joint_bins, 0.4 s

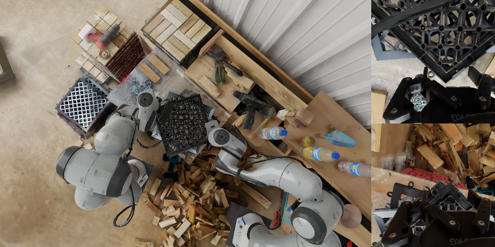R joints -5 41 54 -121 -49 136 -6, 370 45 39, 0 0 -100, -100 3 0, 82. L joints -14 2 17 -159 -4 161 -81, 382 412 42, -1 0 -100, -100 2 1, 82. Camera 283 176 1282, 8 3 -100, 41 -91 0

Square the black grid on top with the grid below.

127 134 128 136 127 122 109 236 128 122 130 119 133 130 110 238
